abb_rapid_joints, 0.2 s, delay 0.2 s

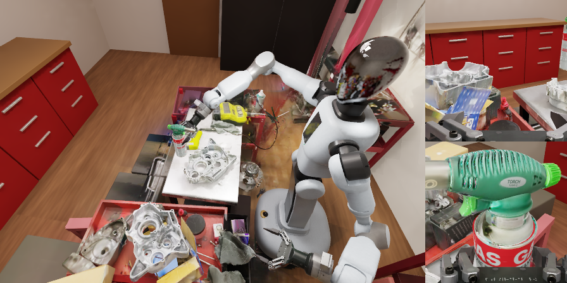R joints -148 -61 88 69 98 -7 -17, 731 -19 213, 54 67 -51, 77 -63 -1, 66. L joints 102 -72 -106 -117 -25 31 79, 299 462 257, 89 -36 -27, -37 -93 -1, 102. Camera 435 730 1100, 9 -65 -75, -99 -14 0
T_ROB_R: MoveAbsJ [-147.7,-60.8,88.4,69.4,98.4,-7.4,-16.9], vmax, fine, tool0;
T_ROB_R: g_MoveTo 66.2;
T_ROB_L: MoveAbsJ [102.3,-71.7,-106.4,-116.8,-25.0,31.2,78.6], vmax, fine, tool0;
T_ROB_L: g_MoveTo 101.8;

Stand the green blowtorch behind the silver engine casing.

T_ROB_R: MoveAbsJ [-153.8,-71.1,88.3,48.9,95.1,-4.5,-34.1], vmax, fine, tool0;
T_ROB_R: g_MoveTo 25.0;
